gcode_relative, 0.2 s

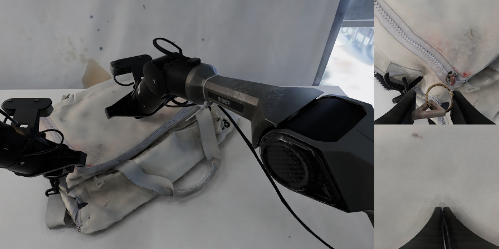R 490 98 118, 53 41 -75, 56 -83 -6, 0. L 320 216 119, 50 -9 -86, -10 -99 5, 33. Camera -5 -26 484, 77 0 -64, 0 -100 -1

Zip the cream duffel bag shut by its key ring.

T1 G91 G1 X0.0 Y0.0 Z0.0 A-0.2 B-0.2 C0.3 S0.0
T2 G91 G1 X19.9 Y12.7 Z7.6 A-1.3 B-1.1 C4.0 S0.0
